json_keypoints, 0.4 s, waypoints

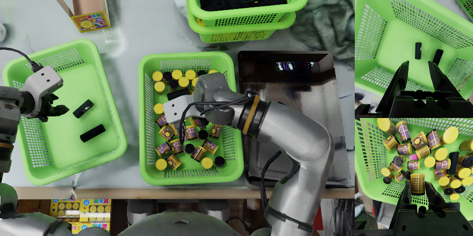R 270 -55 108, -13 2 -99, 96 23 -12, 28. L 305 299 117, 24 -24 -94, -70 -72 1, 39. Camera 145 9 708, 21 -1 -98, 0 -100 1
{"right": {"points": [285.8, -57.2, 227.1, 246.8, -60.7, 111.1, 293.3, -49.4, 105.1]}, "left": {"points": [276.8, 328.4, 229.4, 284.7, 278.0, 116.9, 325.9, 320.2, 116.3]}}

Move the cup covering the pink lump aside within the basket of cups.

{"right": {"points": [315.2, -104.7, 190.4, 283.8, -93.1, 74.7, 302.9, -87.8, 71.8]}, "left": {"points": [276.8, 328.5, 229.4, 284.7, 278.1, 116.9, 325.8, 320.0, 116.3]}}
